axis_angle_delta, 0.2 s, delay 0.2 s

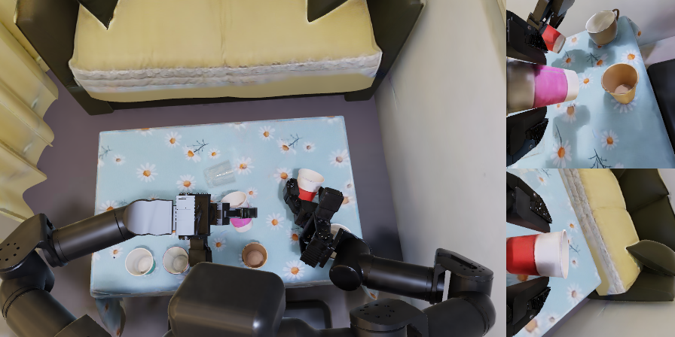R 429 -202 136, 83 -7 -55, -26 -92 -28, 70. L 353 -8 166, 21 -49 -85, 21 87 -45, 67. Camera 73 -36 1298, 33 -1 -94, -7 -100 -1

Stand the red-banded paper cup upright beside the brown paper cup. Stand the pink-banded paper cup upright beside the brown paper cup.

right position: -5.8 1.3 -0.2; rotation: -0.47 -0.86 0.19 8.2; gripper: 6.3
left position: -3.7 1.8 1.6; rotation: 0.05 -0.74 -0.67 17.9; gripper: 6.0
